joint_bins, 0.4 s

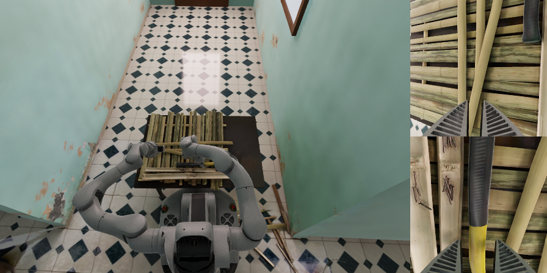R joints 28 6 -125 -62 44 -59 57, 550 -42 59, 7 -25 -96, 100 3 7, 46. L joints 2 73 73 -122 1 45 -55, 608 270 162, 49 -9 -87, -87 0 -49, 18. Camera -122 -40 1408, 55 -1 -83, -2 -100 0

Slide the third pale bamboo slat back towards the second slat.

127 129 128 129 128 128 128 99 128 128 128 128 128 128 128 41
